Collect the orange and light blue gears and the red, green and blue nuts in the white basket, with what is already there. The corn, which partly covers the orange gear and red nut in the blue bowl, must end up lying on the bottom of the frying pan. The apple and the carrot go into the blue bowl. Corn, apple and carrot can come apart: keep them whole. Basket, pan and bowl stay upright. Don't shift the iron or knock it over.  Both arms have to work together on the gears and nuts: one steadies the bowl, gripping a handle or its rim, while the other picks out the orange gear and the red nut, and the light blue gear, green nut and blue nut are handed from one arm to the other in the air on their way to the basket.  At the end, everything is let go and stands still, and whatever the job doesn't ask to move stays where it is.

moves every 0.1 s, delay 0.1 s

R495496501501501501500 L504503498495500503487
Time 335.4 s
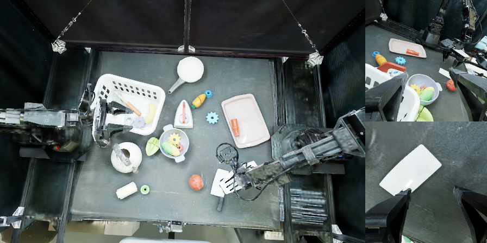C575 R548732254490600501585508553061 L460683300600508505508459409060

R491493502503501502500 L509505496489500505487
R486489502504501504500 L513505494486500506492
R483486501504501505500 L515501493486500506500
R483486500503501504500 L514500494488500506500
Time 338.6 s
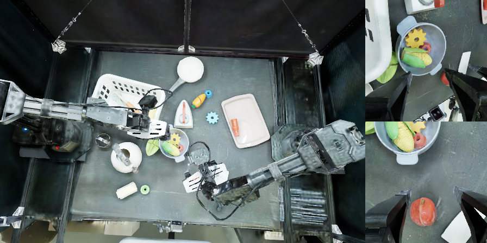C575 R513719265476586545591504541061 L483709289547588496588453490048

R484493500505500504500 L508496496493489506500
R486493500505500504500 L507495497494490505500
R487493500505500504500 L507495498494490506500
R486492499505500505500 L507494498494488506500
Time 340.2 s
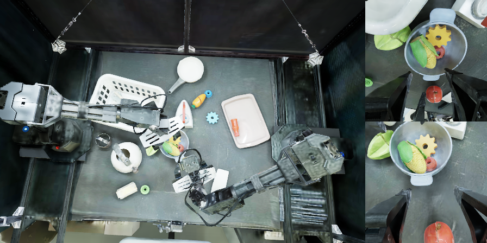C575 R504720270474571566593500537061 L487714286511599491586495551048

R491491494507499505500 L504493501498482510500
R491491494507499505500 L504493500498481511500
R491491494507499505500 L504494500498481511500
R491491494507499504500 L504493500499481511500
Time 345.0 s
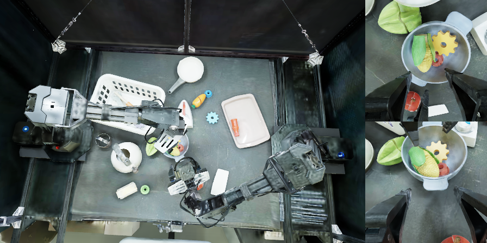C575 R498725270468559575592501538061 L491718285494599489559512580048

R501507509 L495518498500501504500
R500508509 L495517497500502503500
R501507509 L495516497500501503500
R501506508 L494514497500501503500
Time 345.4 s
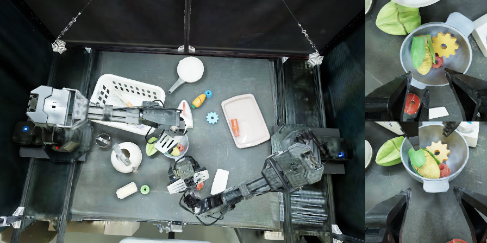C575 R497726271468559575592501538061 L491720285494599489559512580048

R502504507 L494513497500501503500
R502503506 L495512497500502503500
R502503506 L495511497500502503500
R502504506 L495511497500501504500
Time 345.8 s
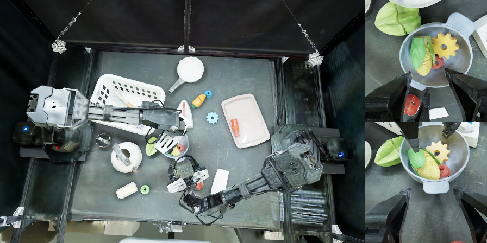C575 R497727272468559575592501538061 L491720285494599489559512580048

R502503506 L495511497500501504500
R502503506 L495511497500501503500
R502503506 L496510497500501503500
R502503506 L497510497
R502503506 L496510497500502503500
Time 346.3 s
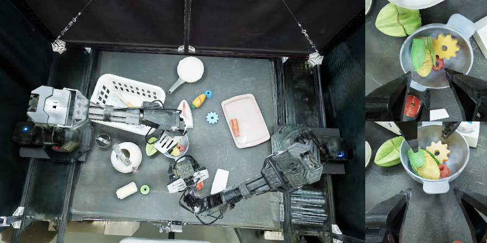C575 R497727272469559575592501538061 L491721285493599489559513580048

R502503505 L496510497500501503500
R501501503 L496510497
L496510498500502503500
L497509497
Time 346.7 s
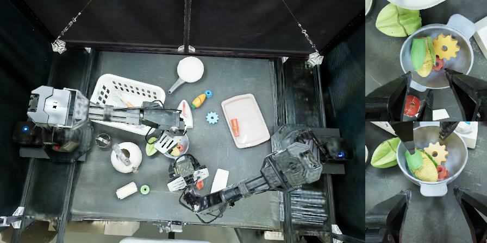C575 R498727273470558575593500537061 L490721285493599489559513580048

L496510497
L497510497
L497510498
L496510497
L497510497
L497509497
L497510497
L497510497
L497509498
L497509498
L497510497
L496514496
L495518496
L495521495500502502500
L494522494500502503500
L493521493500503503500
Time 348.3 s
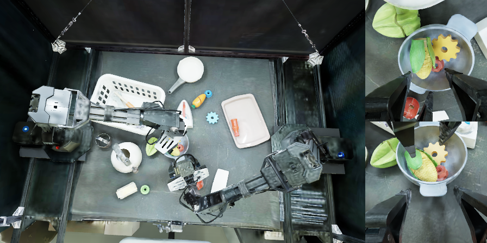C575 R498727273470558575593500537061 L491723285494599489559512580048

L493521493500503503500
L493520493500503503500
L493518494500503503500
L492518494500503504500
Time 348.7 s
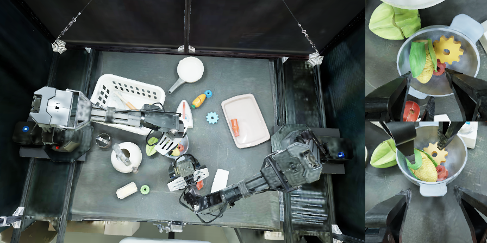C575 R498727273470558575593500537061 L490726285494599489560512579048

L493516494500502503500
L493516495500502503500
L494516496500502503500
L493516495499502504500
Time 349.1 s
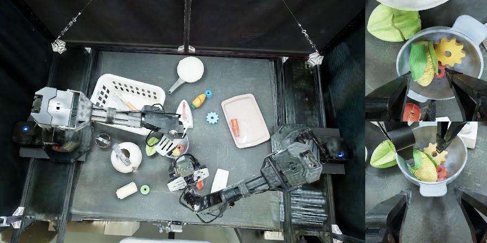C575 R498727273470558575593500537061 L490728284494599490560512579048

L493518495499502504500
L492518496500502504500
L493518496500502503500
L493517496500502503500
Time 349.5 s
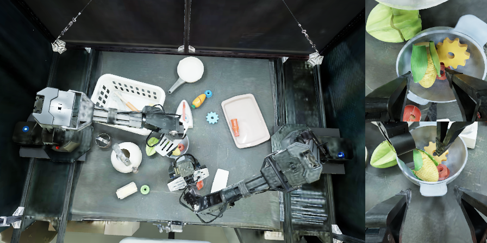C575 R498727273470558575593500537061 L490729284493599489560513579048

L492517496500502503500
L493518496500502503500
L493518496500502503500
L493516495500502504500
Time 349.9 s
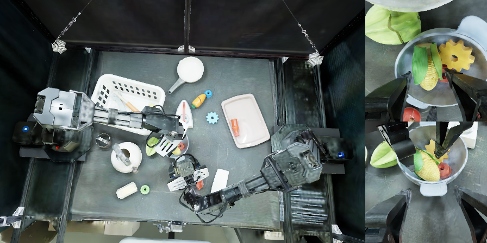C575 R498727273470558575593500537061 L490731284494599489560513579048

R499500500500500500494 L493514496500502504494
R500501500500500500494 L493512496500502503494
R500500500499500500488 L494511496500502503488
R500500500499500500488 L493511496500502503494
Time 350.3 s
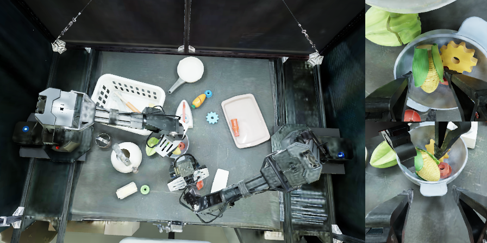C575 R498728273470558575593500537053 L490732284493599489560513579045

R501500499500500500488 L493511496500502503488
R501500500500500500488 L493511496500502503494
R500499499500500500488 L493511496500502503494
R500499499500500500488 L493511496500502503494
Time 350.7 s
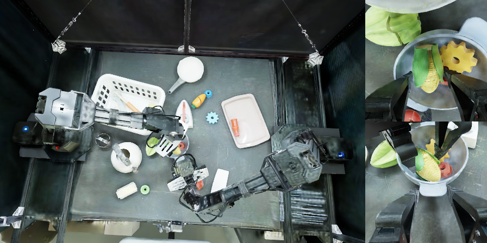C575 R498728273469559575593500538039 L490732284493599489560513579044

R500499499500500500494 L494511496500502503504
R501500500500500500494 L493511496500502503500
R500499499500500500494 L493511496500502503500
R500499499500500500504 L493511496500502503500
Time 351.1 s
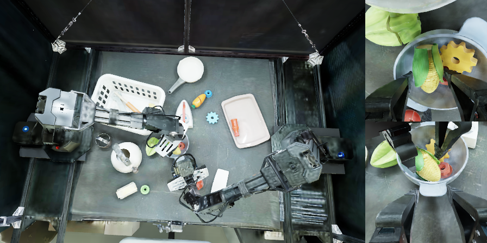C575 R498728273469559575593500538039 L490732284493599489560513579044

L494511496500502503500
L494511496500502503500
L493510496500502503500
L493510495500502503500
L493510496500502503500
L494510496500502503500
L493511496500501503500
L494498498500501503500
L496486499500502503500
L497471501500502503500
L501458502
L502463502
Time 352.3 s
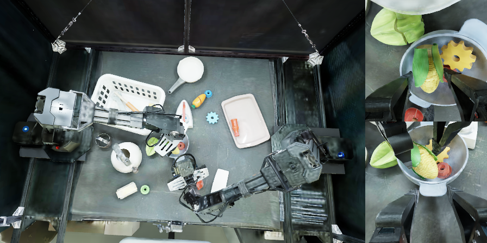C575 R498727273470558575593500537039 L489727284490599489561515578044

L503473502
L502486502
L502492502
L502494501
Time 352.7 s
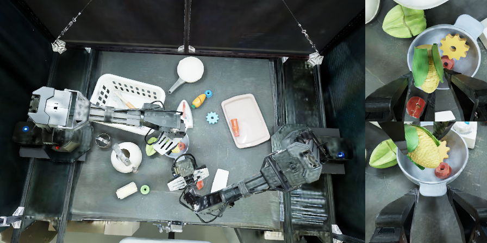C575 R498728273470558575593500537039 L489720284489599489561515577044

L502495502
L502495502
L502495502
L502495502
L502495502
L501496502
L501497501
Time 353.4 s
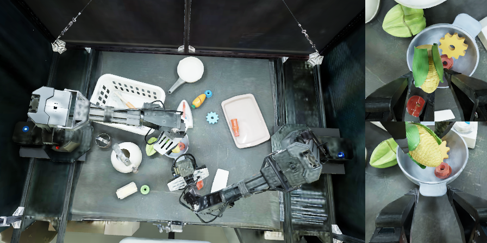C575 R498728273470559575593500537039 L489719284490599489561515577044

L501498501
L501498501
L501498501
L501498502
L501498502
L501498501
L501498501
L501498500
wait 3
L503488515500498499500
L505478529501496499500
L508468546501494499500
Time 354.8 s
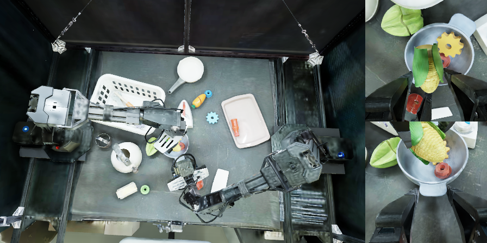C575 R498728273470559575593500537039 L490717286491599489561514578044

L509464553501494499500
L507469547500494499500
L505479538500494499500
L505489532500495500500
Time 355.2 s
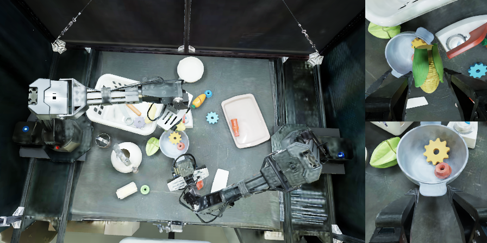C575 R498728273470559575593500537039 L494704304495599489554512583044

L506495530500496500500
L506503532501496500500
L506508534501495500500
L506513535501495500500
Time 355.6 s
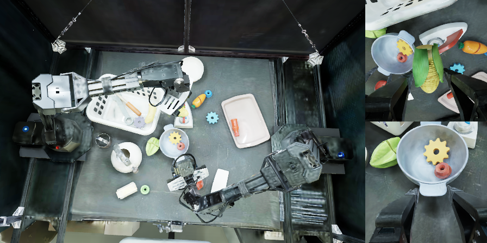C575 R498728273470559575593500537039 L496700315499600490549509587044

L507516538501495500500
L508518540501494499500
L506516530501496500500
L506515529501496500500
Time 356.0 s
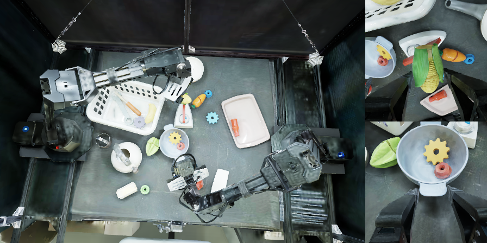C575 R498728273470559575593500537039 L499702328502600492543507590044

L507516531501496499500
L508518537501495499500
L506515531501496499500
L506514530501496499500
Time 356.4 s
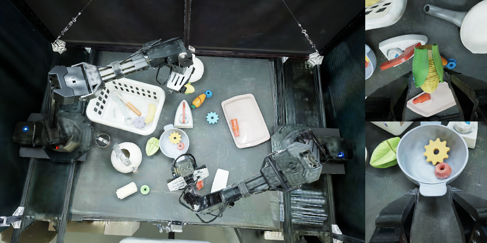C575 R498728273470559575593500537039 L502705340505600494538504593044

L507515533502496499500
L508517537502495499500
L505515530501496500500
L505515530502496499500
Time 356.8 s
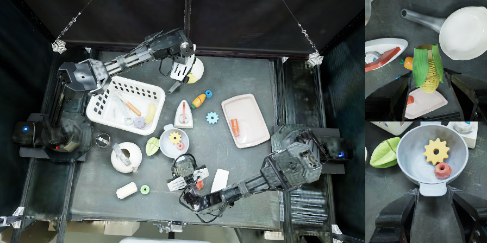C575 R498728273470559575593500537039 L504708351508600496532501595044

L506515528502496499500
L506515528502496499500
L503513520501497500500
L503512517503497499500
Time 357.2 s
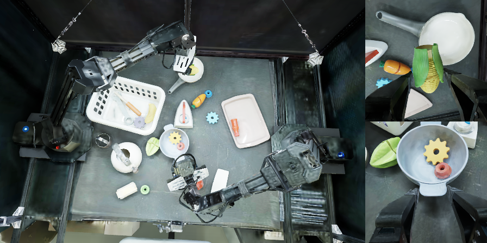C575 R498728273470559575593500537039 L506711361511599500527497596044

L504511514504497498500
L504511514504497498500
L501512511503497499500
L500512509502498500500
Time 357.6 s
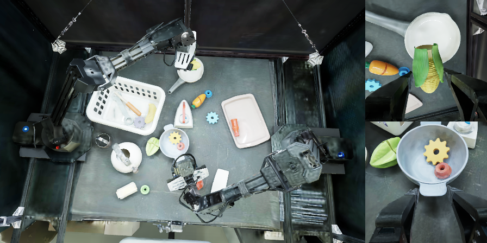C575 R498728273470559575593500537039 L508711367515599505524491597044

L499512508503499500500
L499513507504500499500
L499511504
L500507501
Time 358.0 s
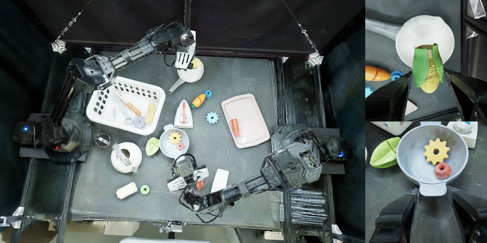C575 R498728273470559575593500537039 L509715370517598509523487597044

L499504501
L499502500
hold
L498501499
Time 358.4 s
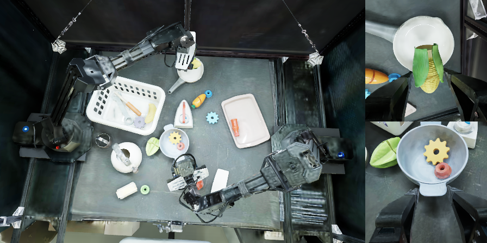C575 R498728273470559575593500537039 L509716370517598510522486596044

hold
L498500499
L499499499
L500498500
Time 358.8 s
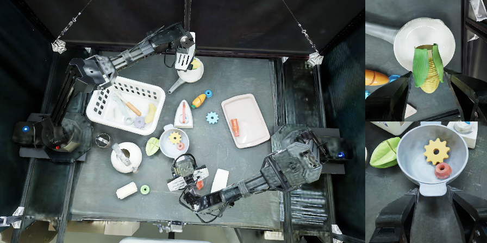C575 R498728273470559575593500537039 L508717370517598510523486596044

hold
hold
L499510501
L498521503
L498524503
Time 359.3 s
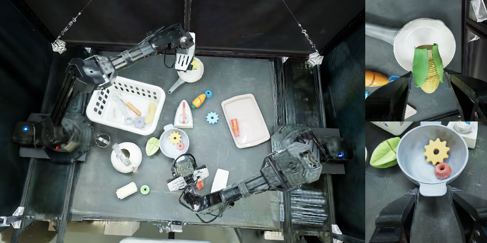C575 R498728273470559575593500537039 L508718370517598510522486596044

L497523504
L498522502
L499520500
L499520499
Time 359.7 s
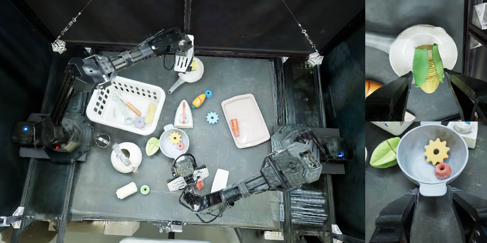C575 R498728273470559575593500537039 L508723372518598511522485596044

L498520499
L498521498
L499521499
L499521499
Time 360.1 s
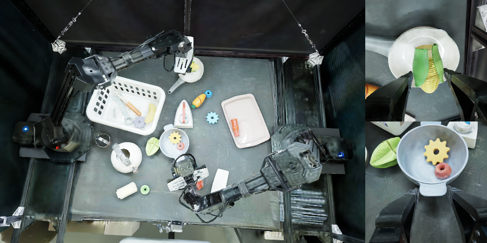C575 R498728273470559575593500537039 L508726372519598512522484596044

L498521499498501503500
L498518499499501503514
L498515499499500502511
L499513498499500502506
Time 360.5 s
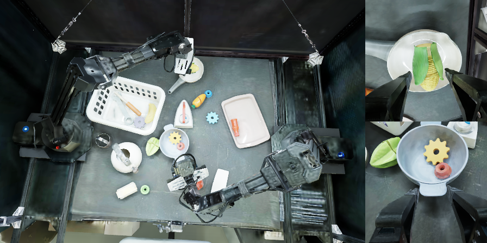C575 R498728273470559575593500537039 L508728372518598511522485596051

L498513498
L498513498
L498513498
L498512498
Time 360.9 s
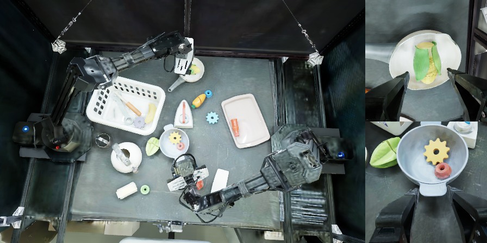C575 R498728273470559575593500537039 L508728372518598512522484596055

L498513498
L498512498
L499510498
L499509497
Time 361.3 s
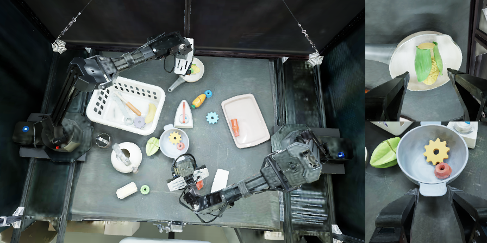C575 R498728273470559575593500537039 L508729372518598511522485596055

L499509498
L499510498
L499510498
L499509498
L499509498
L499508499
L500507499
L500506499
L500506499
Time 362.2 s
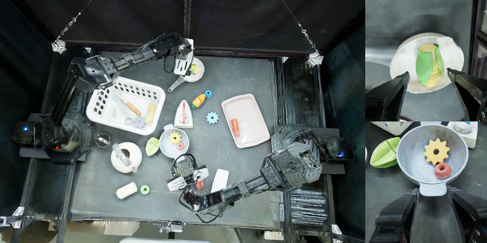C575 R498728273470559575593500537039 L507730372517598511523485596055

L500505499
L500505499
L500504499
L500504499
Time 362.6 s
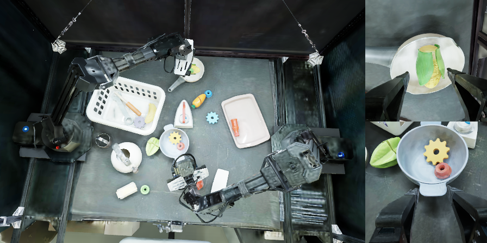C575 R498728273470559575593500537039 L507730372517598511523485596055

L500504499
L500503499
L500503499
L500503499
L500502499
L501502499
L500502499
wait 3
L500487499
L501473499
L500455491500503500500
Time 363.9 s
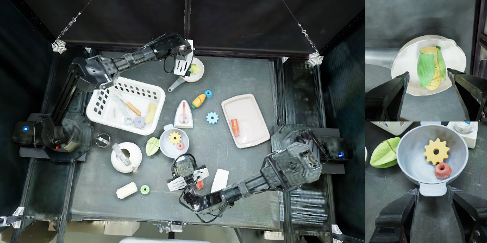C575 R498728273470559575593500537039 L507730371516598510523487596055

L500441482502505499500
L499435466503509499500
L499439451504513500500
L498453448504515501500
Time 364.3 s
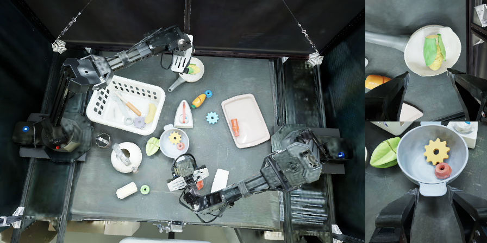C575 R498728273470559575593500537039 L505715365514599510528487595055

L496464454504515502500
L494474461504515502500
L493480464503514503500
L494487465503514503500
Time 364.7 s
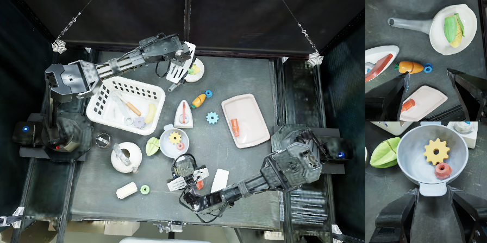C575 R498728273470559575593500537039 L503705350513599511545484588055

L494492463503514503500
L494497461504516502500
L495501459504517502500
L495503461504516502500
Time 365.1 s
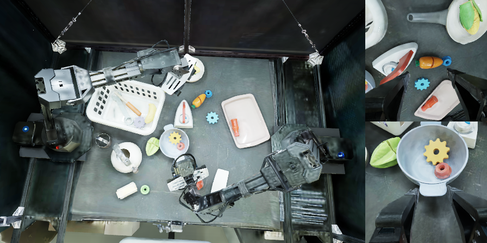C575 R498728273470559575593500537039 L500705338510599512560484579055

L495505461504516502500
L494506461504516503500
L495505463504515502500
L495505464504515502506
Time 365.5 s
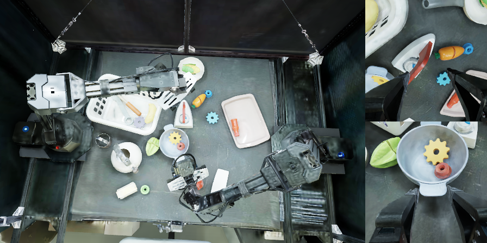C575 R498728273470559575593500537039 L498709325508599514574484566055

L495505466503515502506
L494507463503516502500
L494508460504517502500
L494507462504516502500
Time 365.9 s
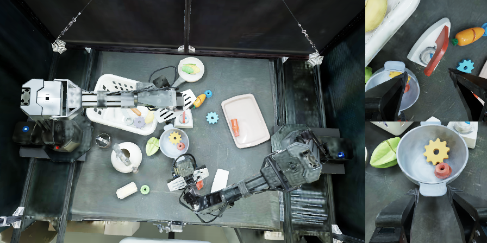C575 R498728273470559575593500537039 L496712313507598516585485551060

L494507462504516502500
L494508462504517503500
L494507465504516503500
L495506468504516503500
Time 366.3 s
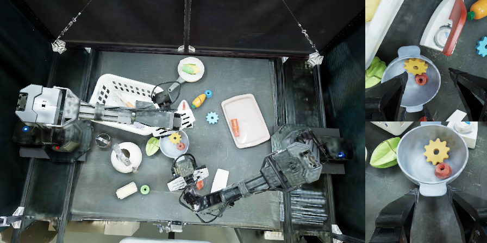C575 R498728273470559575593500537039 L493716300507598519593487534060

L495506474504516503500
L497505483503511502500
L498507489502508501500
L498509492502506501500
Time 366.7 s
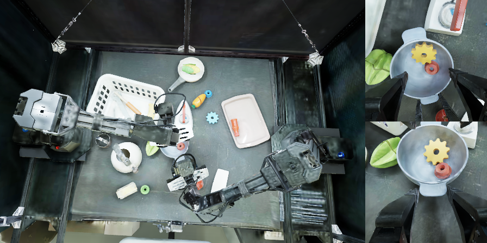C575 R498728273470559575593500537039 L492718292508597521597488519060

L498512495502504502500
L498513496501503502500
L498514497
L498514498
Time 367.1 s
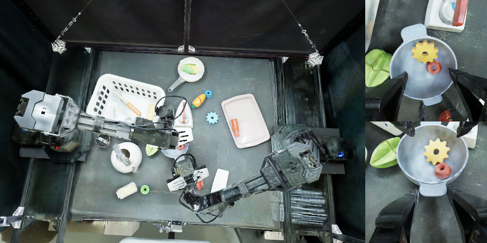C575 R498728273470559575593500537039 L492721290508597522598488515060

L499513498
L498513498
L498511498
L498508498
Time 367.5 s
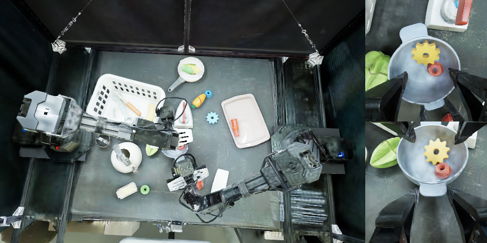C575 R498728273470559575593500537039 L492724290508597522598488515060

L498506498
L498505498
L498505498
L498505498
L499504498
L498504498
L498504498
L498504498
L499504498
L498504498
L498504498
L499504498
L498504498
L499504498
L499504498
L499504498
L498504498
L499504498
L499503498
L499504498
L499504498
L499504498
L499504498
L498504498
L499513501
L500521504501503501500
